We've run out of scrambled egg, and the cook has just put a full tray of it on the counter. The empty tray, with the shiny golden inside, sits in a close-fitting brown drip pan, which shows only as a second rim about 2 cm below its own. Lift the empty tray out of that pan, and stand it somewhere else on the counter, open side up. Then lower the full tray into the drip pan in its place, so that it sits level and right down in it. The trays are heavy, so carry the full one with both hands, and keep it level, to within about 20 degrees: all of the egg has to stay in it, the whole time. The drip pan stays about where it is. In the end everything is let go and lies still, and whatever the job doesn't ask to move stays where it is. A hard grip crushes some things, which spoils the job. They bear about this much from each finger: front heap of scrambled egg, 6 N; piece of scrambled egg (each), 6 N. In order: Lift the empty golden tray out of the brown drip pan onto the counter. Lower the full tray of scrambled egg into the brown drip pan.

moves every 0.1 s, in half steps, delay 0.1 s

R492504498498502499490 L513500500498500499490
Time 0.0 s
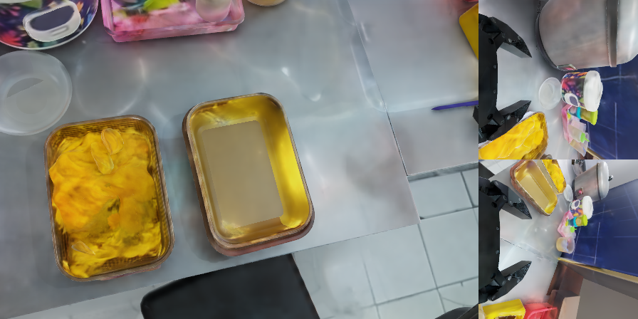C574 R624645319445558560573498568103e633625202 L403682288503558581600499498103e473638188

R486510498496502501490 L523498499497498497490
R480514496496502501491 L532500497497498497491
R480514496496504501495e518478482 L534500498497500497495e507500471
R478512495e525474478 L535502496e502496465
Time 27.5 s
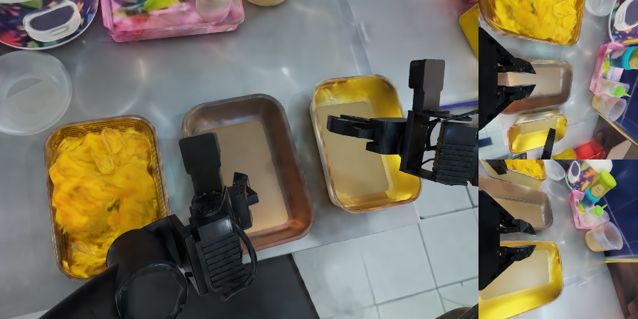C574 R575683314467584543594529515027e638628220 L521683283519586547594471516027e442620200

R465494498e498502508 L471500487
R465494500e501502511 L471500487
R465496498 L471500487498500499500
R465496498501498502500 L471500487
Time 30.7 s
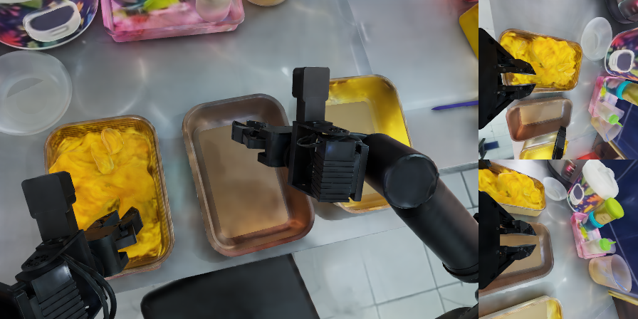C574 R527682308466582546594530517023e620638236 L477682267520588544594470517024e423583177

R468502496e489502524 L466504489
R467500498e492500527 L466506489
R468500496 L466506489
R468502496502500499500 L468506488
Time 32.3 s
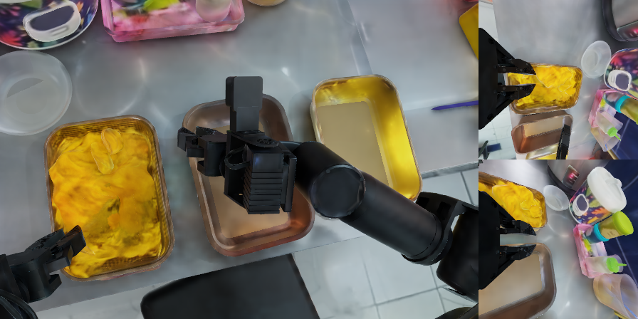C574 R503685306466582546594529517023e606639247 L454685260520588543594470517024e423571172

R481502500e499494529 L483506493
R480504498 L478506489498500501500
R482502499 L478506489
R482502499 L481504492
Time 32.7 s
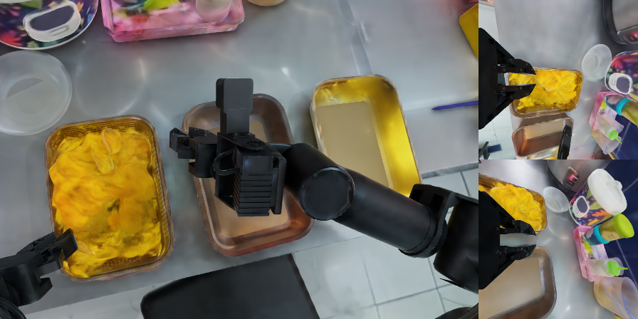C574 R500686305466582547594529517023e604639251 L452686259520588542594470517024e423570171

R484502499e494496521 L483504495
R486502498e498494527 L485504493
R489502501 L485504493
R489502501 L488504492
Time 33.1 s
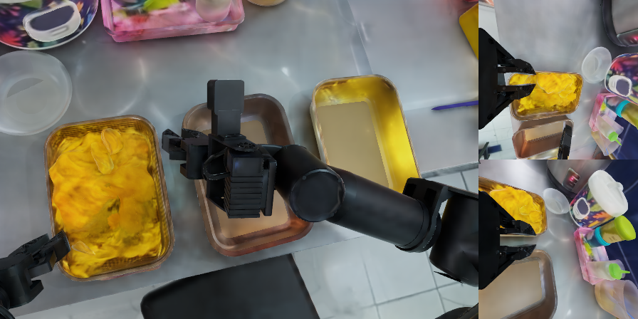C574 R497686305466581547594529517023e602638253 L449686258520588543594470517024e423569171

R490500499 L488504492
R490500499 L490506493
R490500499e499494523 L489504495
R490500499e502492528 L491504495
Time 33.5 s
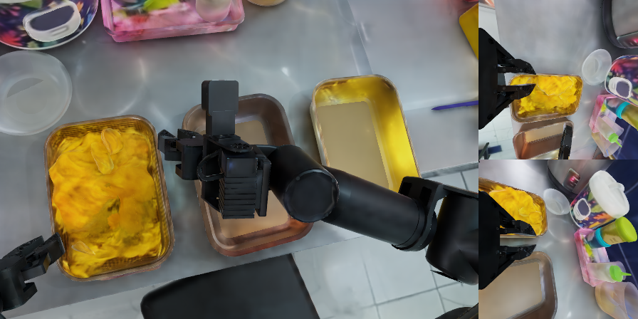C574 R495686305466582547594530517023e601638254 L447687257520588542594471517024e423569171

R493500504 L491504495
R493502502 L492504493
R492502500 L490504493
R490502497 L490504493
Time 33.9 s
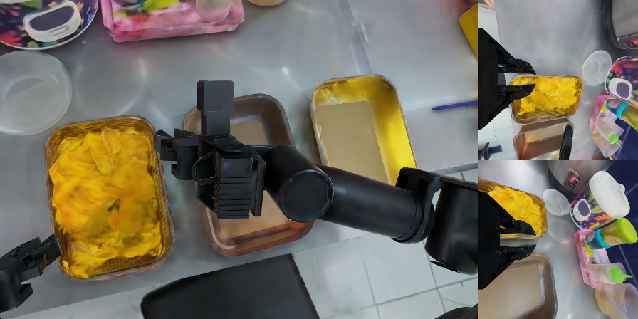C574 R494687305466582547594529517023e600637257 L445687257520588542594470517024e423569171

R492500500e499494518 L489504495
R492500500e499492523 L491504495
R493500504 L491504495
R496502501 L494502494
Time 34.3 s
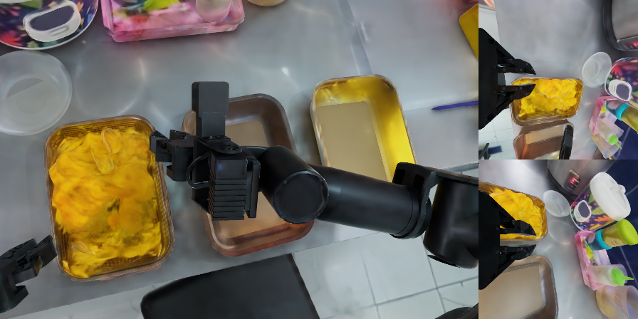C574 R492687304466581547594530517023e599637259 L444687256520588542594470517024e423568171

L495502494
L499502498
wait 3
R496508501 L501510498
R494516500 L504518499
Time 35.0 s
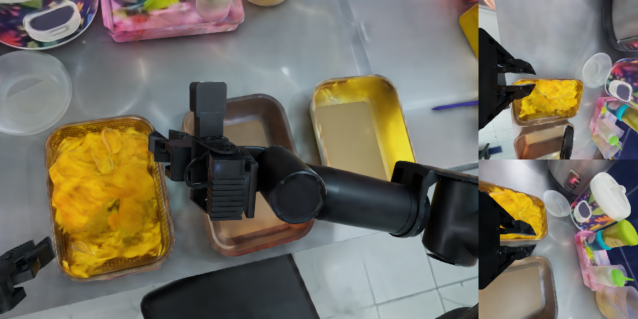C574 R492687304466581547594529517023e599637259 L443688256520588542594471517024e423568171

R492520498502500501500 L508520500
R492518498 L508518500498502499500
R493518496e495496511 L506516502
R497512497e497494516 L504510501
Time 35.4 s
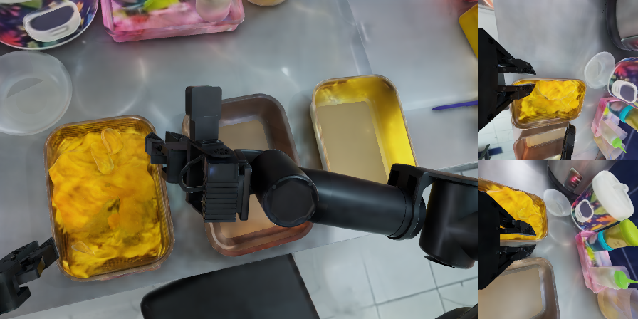C574 R490691304466581547594530517023e597637259 L444692256520589541594471517024e423571172

R498508501 L504510501
R498510501 L504512501
R498512499 L506514500
R496510499 L506512500
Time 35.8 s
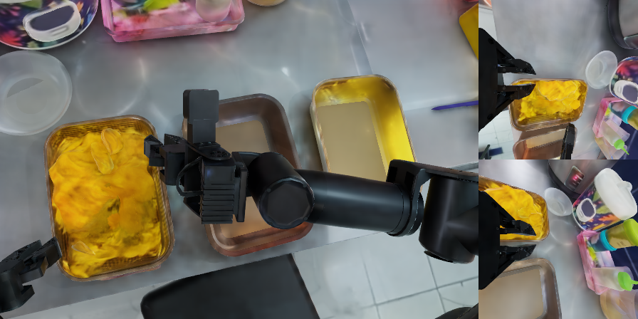C574 R489693304466581548594529517023e597636261 L445693256520589541594471516024e423573172

R496510499e498494514 L504512499
R496510499e497494518 L504510501
R499508504 L504508501
R499508502 L504508501
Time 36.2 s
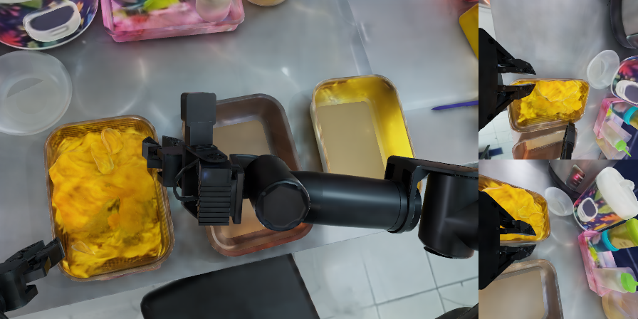C574 R489695304466581548594530517023e596635262 L445695256520589541594471516024e423575172

R500508500 L504510501
R498508499 L504510501
R496508499 L504510499
R496508499e496494513 L504508499
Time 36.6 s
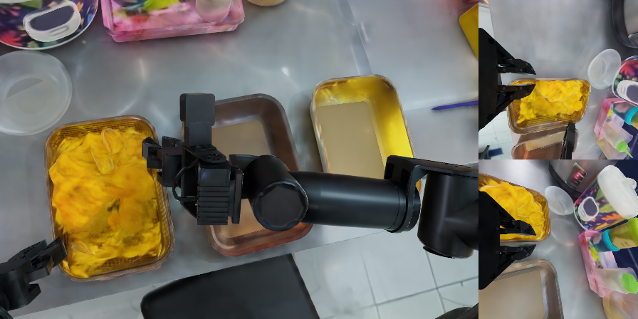C574 R488696304466581548594529517023e596635263 L446697256520589541594471516024e423576173

R498508499e497492518 L504510499
R499508504 L504510501
R499508502 L504508501
R500506500500502500476 L504504501500500500476
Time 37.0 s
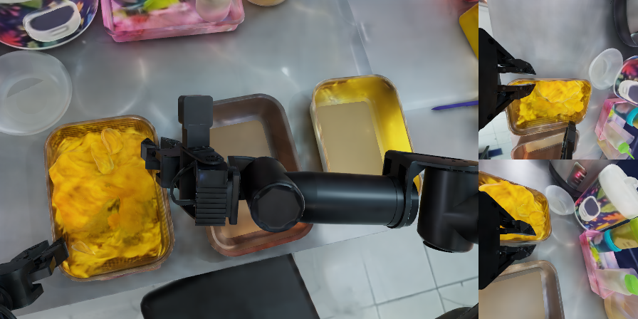C574 R488698304466581548594529517023e595634264 L446698256520589541594471516024e423577173

R498502499500502500476 L502502501500500500476
R499500498500500500484 L500502500500500500484
R497500497
R497500497
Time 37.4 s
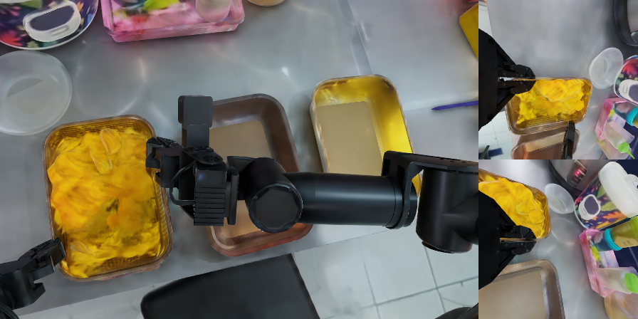C574 R488698304467581548594529516005e595635264 L447698256520589541594471516005e423578173

R497500497
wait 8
R499488498 L500490500
R499476498 L500480500
R504456501 L504458501
R506438508 L505442510
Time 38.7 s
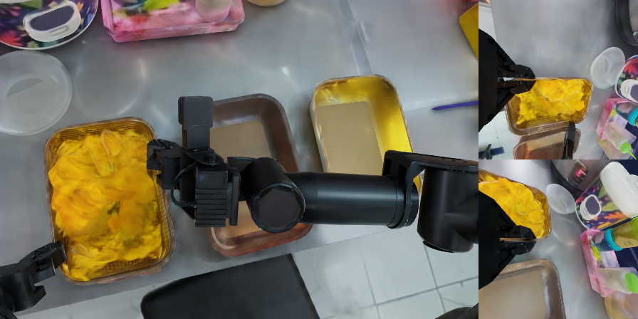C574 R489697303468582547595528516005e596634265 L448697255521589540594471517005e423576173

R520422517 L519426520
R533414521 L533418523
R540416521 L540416525
R540418521 L539420524
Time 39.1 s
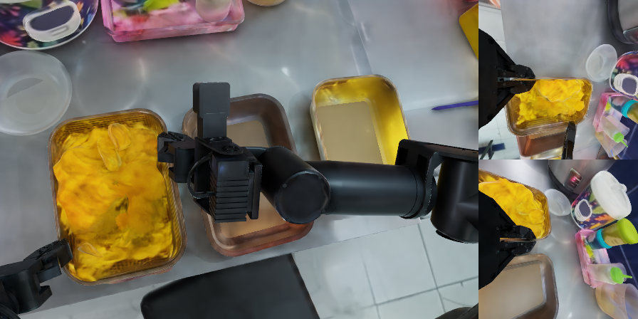C574 R496682304467582547595528516005e602633268 L455683256520590540594471517005e423568171

R523448515 L521450519
R505474512 L504476516
R498488508 L497490510
R498490508 L497490510
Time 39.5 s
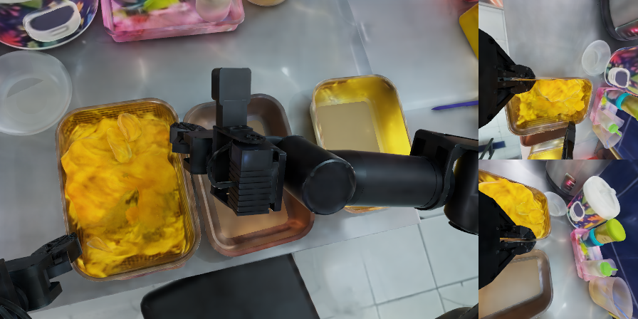C574 R499677305467582547594529517005e606632270 L458678257521589540594471517005e423565170

R498490508 L497492510
R498492506 L497494510
R499494504 L498496506
R499496502 L499496504
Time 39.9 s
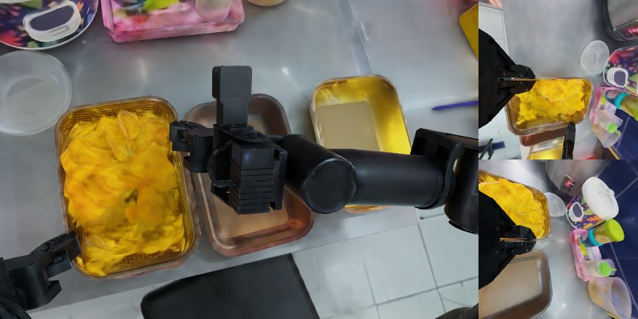C574 R499676306467581548594529517005e606632270 L457677258520589541594471516005e423565170

hold
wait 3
R511500504 L511500504
R521500506 L524500505
R529502507 L532500506
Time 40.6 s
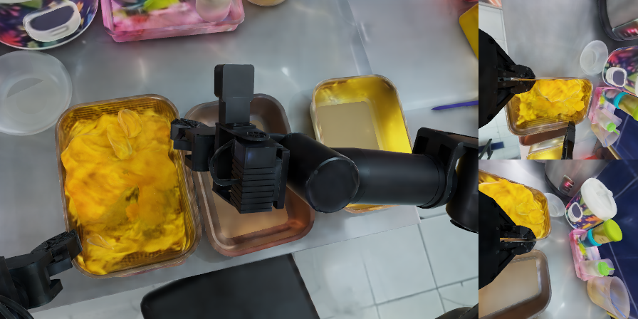C574 R500675307466581548594529517005e608631271 L459676259520589541594471517005e423565170

R530504505500498500496 L534502504501498498497
R530504505 L534502504
R530506503 L535504502
R530508503 L535504502
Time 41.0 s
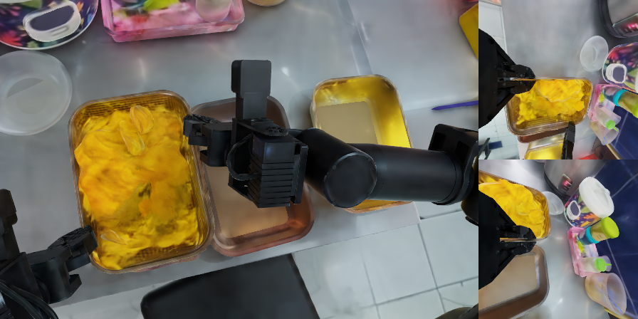C574 R506675308465580548594530518005e614630271 L465676260520589542594471517005e423568171

R524506503 L527502502
R524506503498498499496 L527502502498498499497
R527506502 L531502501
R532506506 L534502504
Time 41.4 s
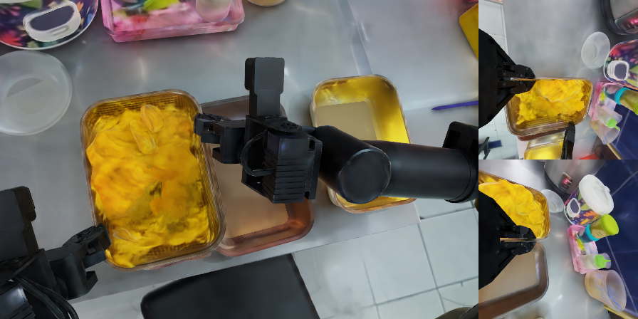C574 R510675309465580548594530518005e618629272 L469676261519589542594471518005e423571172

R530506503499498498495 L535504502
R530506503 L535504502
R530506503e528496490 L535502502
R530506503e529496488 L535502502501498498497
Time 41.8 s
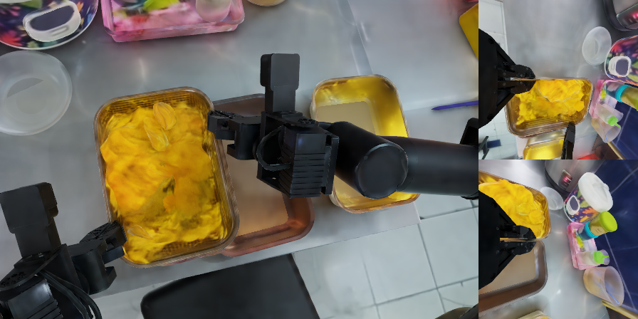C574 R515675311465581547594530519005e624627272 L475676262519589542594471519005e423575174

R530506503498498499495 L535502502
R532506504 L535502502
R532506506 L534502504
R532508506 L535502502
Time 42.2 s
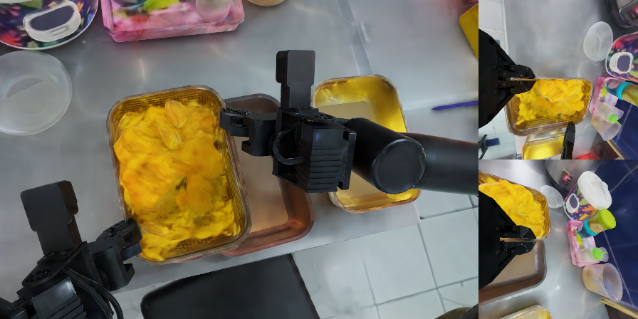C574 R520675312464581547593530520005e629625271 L481676263519589542593471520005e423579175

R532508504499498498495 L537502503500500500497
R534506504 L537502503
R534506506 L537502503500500500497
R532506506 L537502503
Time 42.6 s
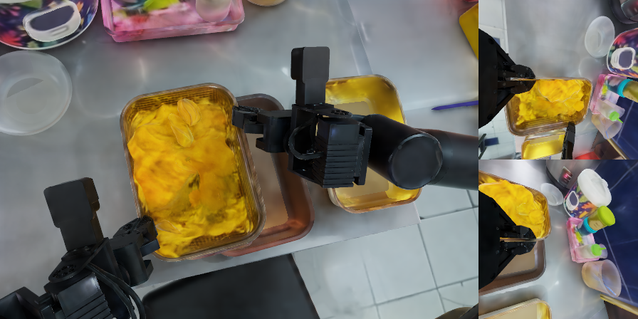C574 R526675313464581546593530521005e635622271 L486676264518589542593471521005e424585177

R532506506501498498495 L537502503501500498497
R532506506 L537502503
R532508504e527488487 L537502503498500499497
R534510504e527488487 L537502503
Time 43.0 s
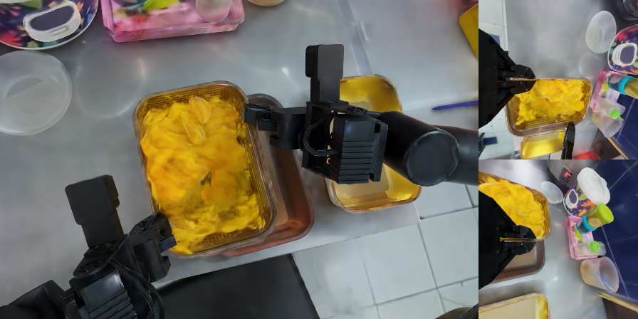C574 R532675315463581547593530522005e640618271 L493676265517589542593471522005e425591179

R534508506 L539502503
R534508506 L536502505501500498497
R534506506 L538502505
R534508506498498499495 L536502505e519540506
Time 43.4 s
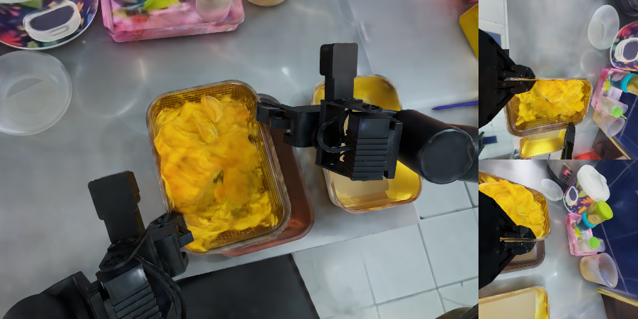C574 R536676316463580547593530522005e645615270 L498677266517589542593471523004e427597182

R532508506 L536502505e520540504
R522506503 L525502501
R519508500 L521504500
R521510500 L522504503
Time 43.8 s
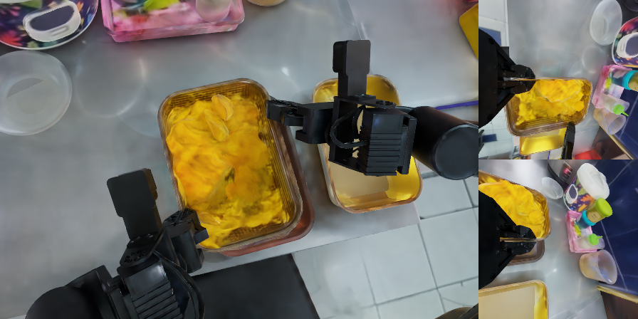C574 R541676317463581546593530523005e649611269 L503677267518589542593471523004e430603183

R525510501 L527506502
R523510501 L525504501
R521508500 L523504501
R518508501 L520504502
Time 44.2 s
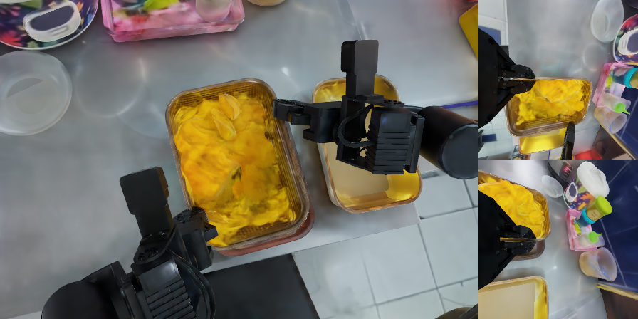C574 R545677318463580546593530523005e652609269 L507678268518589542593471523004e432607185

R518508501 L518504501
R516508501 L517502499
R515508500e507498490 L517502499
R515508500e507500492 L516502501502500501497
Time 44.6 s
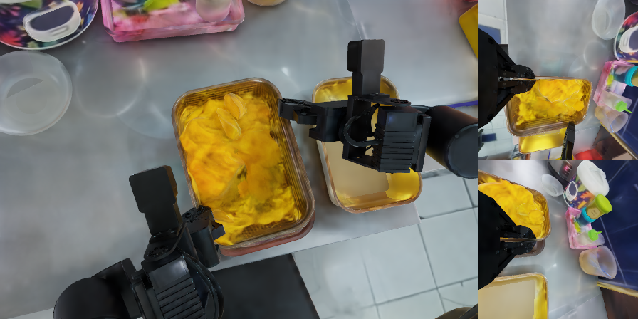C574 R547677319462581546593530523005e653607268 L509678268518589542593471523004e434609186

R513508500 L515502500
R513508500 L515502498
R513506500 L515502500
R513506500 L515502500
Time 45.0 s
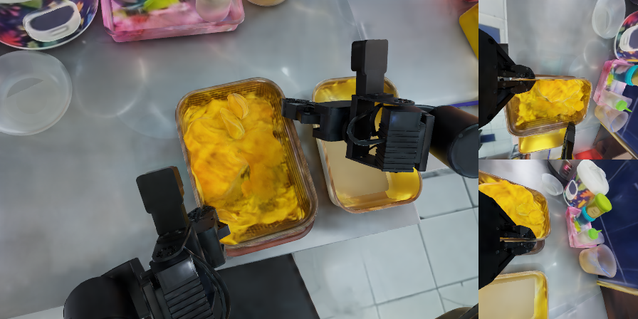C574 R549678319462581546593530523005e654606268 L511679269517589542593471523004e435611186

R513506500 L515502500
R513508500 L513502500
R513508500 L513500500
R513506500 L515500500
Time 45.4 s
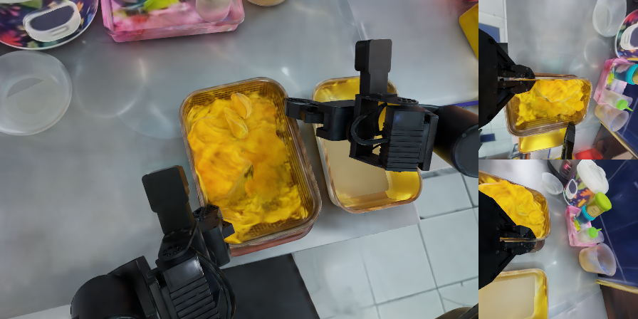C574 R550678319462580546593530523005e656605267 L512679269517589542593471523004e436613187

R513506500 L515502500
R513506500 L514502502
R509506499 L511500499
R506506500 L506500500
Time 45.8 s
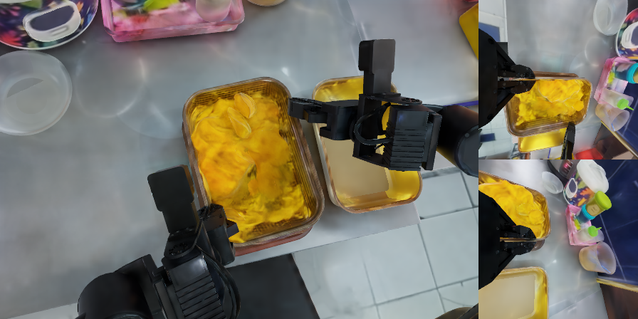C574 R552678320463581546593530523005e656604267 L514679269517589542593471523004e437614188

R504504499 L504500499
R504504499 L504498499
R504506499 L504498499
R504506499 L504500499
R502504499 L504500499
R502504499 L504498499
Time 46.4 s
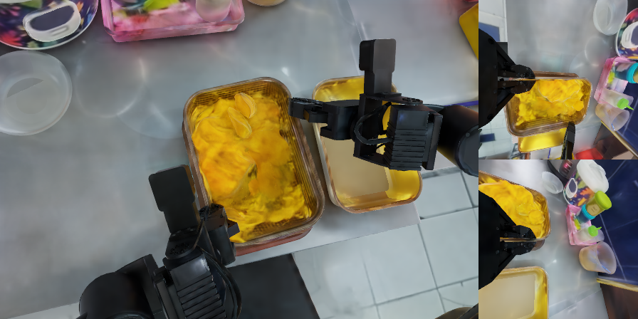C574 R552678320463581546593530523005e656604267 L514679269517589543593471523004e437614188

R502502499
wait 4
R501510498 L502508499
R500516500 L502516499
R501522498 L501522498
R499522498 L501522498
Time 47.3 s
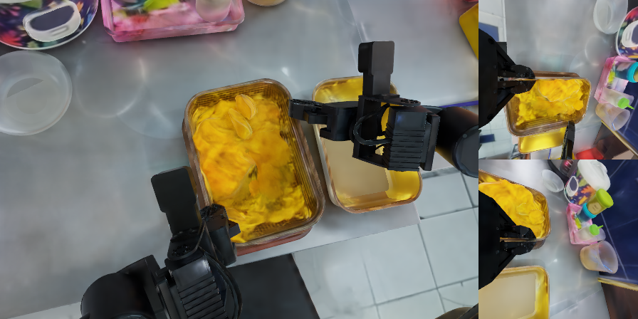C574 R553681320463581546593529523005e656605267 L515681269517589543593471522004e438615187

R498522499 L501524498
R498520499 L501524498
R498520499 L501522498
R498520499 L501522498
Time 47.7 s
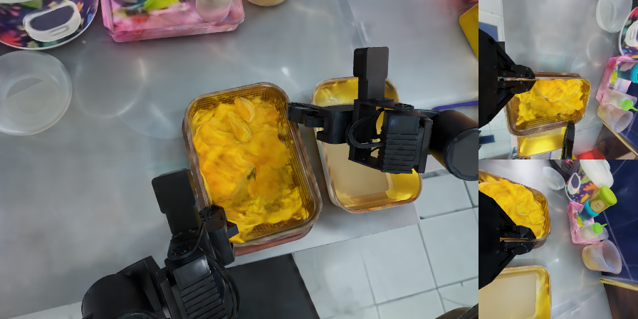C574 R553685320463581545593529523005e655606266 L515685269517589543593471522004e438616187

R498516499 L501518498
R498516499 L501518498
R498516499 L501520498
R498516499 L501520498
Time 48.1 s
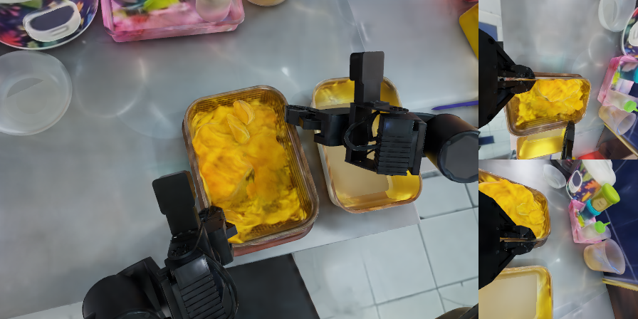C574 R553688320463581545593529523005e654608265 L515689269517589543593471522004e439616187

R498514499 L501518498
R496514499 L501516498
R496512499 L501516498
R496510499 L501514498
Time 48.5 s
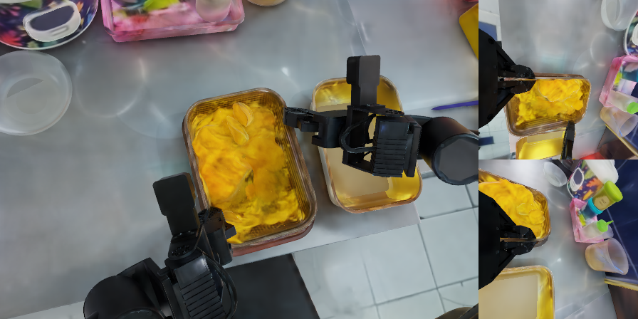C574 R553691319463581545593529523005e654609265 L515691269517589543593471522004e440617187

R496508499 L501512498
R496508499 L499512498
R496508499 L501512498
R496508499 L501512498
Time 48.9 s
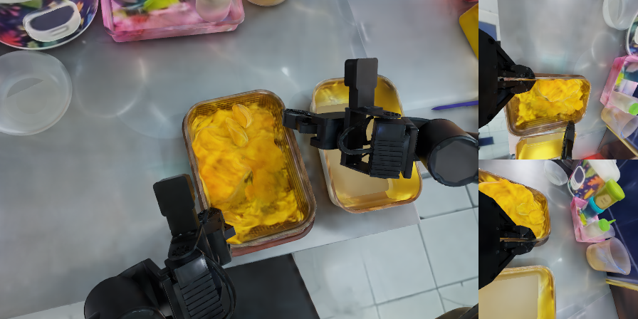C574 R553693319463581545593529523005e653610265 L515693269517589543593471522004e440617187

R496508501 L501512498
R496508499 L499512498
R496508499 L501512498
R496508499 L501512498
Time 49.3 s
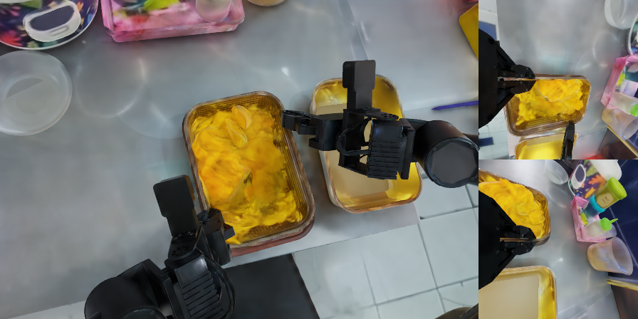C574 R553695319463581545593529523005e653610264 L515695269517589543593471522004e441618187

R496508501 L501512498
R496508499 L501512498
R497508497 L499512496
R497504497 L499510496
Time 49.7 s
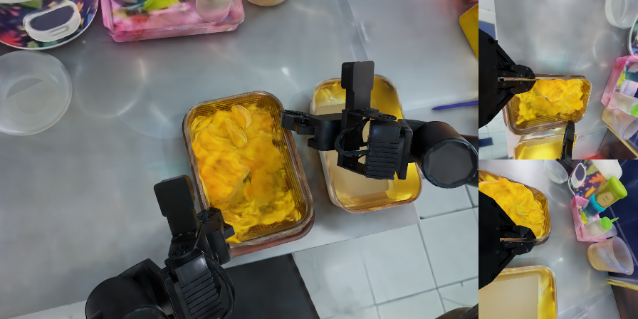C574 R553696320463581546593529523005e652611264 L515696270518588543593471522005e441618187

R497504497 L499508496
R497502495 L499506496
R497502495 L499506496
R497502495 L497506495
R497502495 L499506496
R497502495 L499504496
R497502497 L499504496
R497502497 L499504498
R497502497 L499502498
R497502497500498500518 L499502498498500499519
R497502497500498500518 L499502498498500499519
